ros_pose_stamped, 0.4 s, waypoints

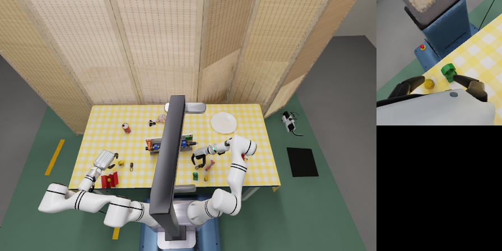R 309 -142 124, -72 16 -68, 52 78 -36, 47, tips -7 67 134, -6 133 142, -14 89 85, -32 88 81, -51 93 79. L 331 373 193, 19 -32 -93, 87 -39 31, 33, tips 13 68 134, 16 123 141, 20 86 84, 37 87 77, 56 94 73. Camera -163 -44 1365, 53 -3 -85, -5 -100 1
right_pose: {position: {x: 0.3085, y: -0.1421, z: 0.1235}, orientation: {x: -0.330, y: -0.854, z: 0.058, w: 0.398}}
right_gripper: {position: 0.0468}
right_thumb: {thumb_x: -0.0071, thumb_y: 0.0666, thumb_z: 0.1345}
right_index: {index_x: -0.0057, index_y: 0.1333, index_z: 0.1416}
right_middle: {middle_x: -0.0138, middle_y: 0.0887, middle_z: 0.0853}
right_ring: {ring_x: -0.0319, ring_y: 0.0881, ring_z: 0.0811}
right_little: {little_x: -0.0510, little_y: 0.0932, little_z: 0.0785}
left_pose: {position: {x: 0.3305, y: 0.3729, z: 0.1925}, orientation: {x: 0.833, y: 0.520, z: -0.006, w: 0.190}}
left_gripper: {position: 0.0330}
left_thumb: {thumb_x: 0.0131, thumb_y: 0.0678, thumb_z: 0.1343}
left_index: {index_x: 0.0156, index_y: 0.1233, index_z: 0.1407}
left_middle: {middle_x: 0.0203, middle_y: 0.0865, middle_z: 0.0840}
left_ring: {ring_x: 0.0374, ring_y: 0.0875, ring_z: 0.0772}
left_little: {little_x: 0.0555, little_y: 0.0938, little_z: 0.0725}

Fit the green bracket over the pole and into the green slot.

right_pose: {position: {x: 0.2995, y: -0.1201, z: 0.0924}, orientation: {x: -0.216, y: -0.873, z: 0.258, w: 0.353}}
right_gripper: {position: 0.0524}
right_thumb: {thumb_x: -0.0071, thumb_y: 0.0669, thumb_z: 0.1344}
right_index: {index_x: -0.0057, index_y: 0.1330, index_z: 0.1415}
right_middle: {middle_x: -0.0139, middle_y: 0.0887, middle_z: 0.0854}
left_pose: {position: {x: 0.3306, y: 0.3728, z: 0.1927}, orientation: {x: 0.833, y: 0.520, z: -0.006, w: 0.191}}
left_gripper: {position: 0.0370}
left_index: {index_x: 0.0156, index_y: 0.1225, index_z: 0.1405}
left_middle: {middle_x: 0.0202, middle_y: 0.0865, middle_z: 0.0839}
